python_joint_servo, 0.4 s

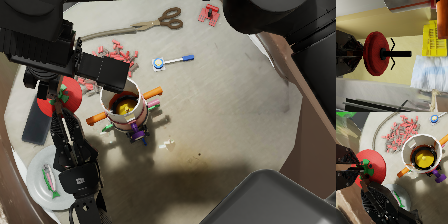R joints -107 -6 96 -61 29 -70 50, 475 81 335, 19 16 -97, -65 76 0, 12. L joints -34 56 -88 -111 -161 39 -57, 432 99 304, 90 -33 28, 34 94 1, 12. Camera 182 20 1005, 17 -13 -98, -61 -79 0
right.servo_j([-1.864, -0.111, 1.678, -1.070, 0.504, -1.221, 0.875])
right.gripper.move(0.012)
left.servo_j([-0.596, 0.976, -1.531, -1.935, -2.805, 0.678, -1.000])
left.gripper.move(0.012)

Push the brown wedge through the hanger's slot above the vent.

right.gripper.move(0.000)
left.servo_j([-0.604, 0.963, -1.528, -1.921, -2.793, 0.676, -0.991])
left.gripper.move(0.000)
